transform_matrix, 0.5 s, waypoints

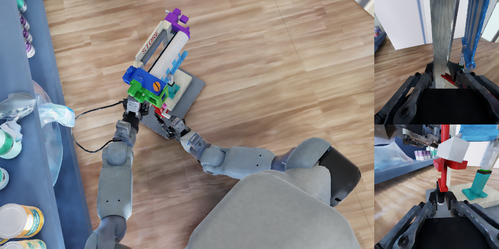R 491 -184 97, 97 1 -24, 2 -100 1, 19. L 577 -209 189, 48 -84 -25, -87 -50 0, 32. Camera 116 44 1433, 19 -20 -96, -72 -69 0
right matrix: 0.242 0.016 0.970 0.491 0.012 -1.000 0.013 -0.184 0.970 0.009 -0.242 0.097; gripper: 0.019
left matrix: 0.124 -0.868 0.481 0.577 -0.222 -0.496 -0.839 -0.209 0.967 -0.003 -0.254 0.189; gripper: 0.032

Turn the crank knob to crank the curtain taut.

right matrix: 0.240 0.033 0.970 0.485 0.010 -0.999 0.031 -0.163 0.971 0.002 -0.240 0.098; gripper: 0.000
left matrix: 0.126 -0.868 0.481 0.577 -0.230 -0.497 -0.837 -0.209 0.965 -0.005 -0.262 0.189; gripper: 0.000
